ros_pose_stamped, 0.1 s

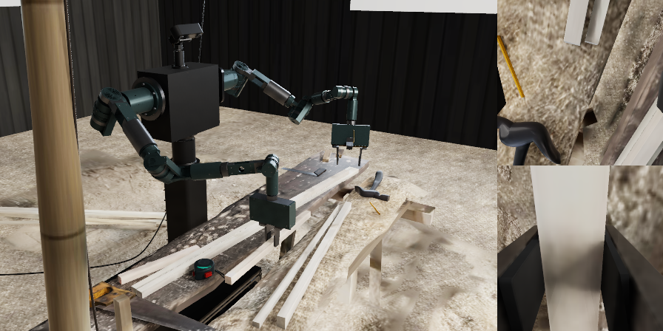R 599 -248 77, 3 0 -100, 100 2 3, 23. L 631 298 203, 9 -21 -97, -93 -37 -1, 79. Camera 1331 -1483 870, -52 78 -34, 83 56 0
right_pose: {position: {x: 0.5989, y: -0.2479, z: 0.0769}, orientation: {x: 0.701, y: 0.713, z: 0.010, w: 0.008}}
right_gripper: {position: 0.0232}
left_pose: {position: {x: 0.6308, y: 0.2980, z: 0.2030}, orientation: {x: 0.823, y: -0.557, z: 0.097, w: 0.062}}
left_gripper: {position: 0.0794}

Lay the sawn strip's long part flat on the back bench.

right_pose: {position: {x: 0.6308, y: -0.2976, z: 0.0640}, orientation: {x: 0.692, y: 0.722, z: 0.006, w: 0.004}}
right_gripper: {position: 0.0002}
left_pose: {position: {x: 0.6309, y: 0.3023, z: 0.2001}, orientation: {x: 0.825, y: -0.554, z: 0.094, w: 0.062}}
left_gripper: {position: 0.0796}
